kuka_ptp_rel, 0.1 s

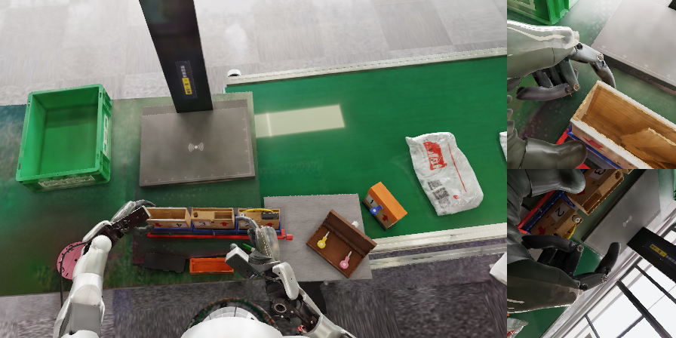R joints -14 0 47 -112 47 -12 31, 350 11 296, 38 80 -46, 88 -15 46, 63, tips 23 103 124, 22 177 123, 2 108 56, -15 114 66, -36 110 60. L joints -36 27 -22 -49 -14 -24 -20, 480 318 92, -2 -73 -69, -100 3 -1, 58, tips 21 -105 128, 23 -174 127, 2 -109 60, -15 -115 69, -37 -114 64. Camera 73 -34 1300, 43 -1 -90, -3 -100 -1

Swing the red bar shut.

R: GRIP(66.3)
L: PTP_REL {A1 -0.02, A2 0.08, A3 0.08, A4 -0.09, A5 0.03, A6 -0.05, A7 0.04}
L: GRIP(62.0)
